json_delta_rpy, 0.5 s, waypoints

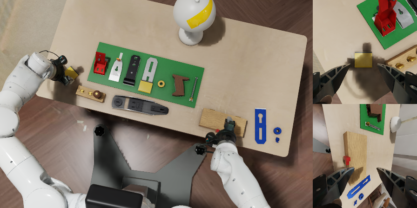R 397 -335 106, 65 -5 -76, 76 -5 65, 67. L 497 407 45, 22 -15 -96, -57 -82 0, 69. Camera 163 -93 1413, 20 5 -98, 20 -98 -1

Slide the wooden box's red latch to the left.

{"right": {"position": {"x": 0.2, "y": -1.2, "z": -18.9}, "rotation": {"roll": -0.1, "pitch": 0.1, "yaw": -0.2}, "grip": 0.80}, "left": {"position": {"x": 0.3, "y": -0.5, "z": 0.3}, "grip": 0.83}}
